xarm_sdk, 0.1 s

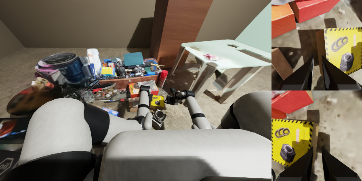R 529 -228 78, 41 29 -87, -3 -94 -33, 19. L 552 -76 76, 30 -40 -87, -28 -90 32, 19. Base. Camera 63 62 726, 69 -2 -73, -2 -100 1
right.set_servo_cartesian([529.2, -228.2, 78.0, -159.2, -22.2, -9.9])
right.set_gripper_position(182)
left.set_servo_cartesian([552.0, -75.8, 75.6, 159.5, -22.4, -9.1])
left.set_gripper_position(181)
base.move(0.0, 0.0, 0.0)

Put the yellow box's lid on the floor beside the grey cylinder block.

right.set_servo_cartesian([534.1, -230.2, 60.9, -158.9, -23.3, -10.2])
right.set_gripper_position(183)
left.set_servo_cartesian([558.9, -77.9, 59.0, 159.8, -23.1, -9.9])
left.set_gripper_position(189)
base.move(0.0, 0.0, -0.1)
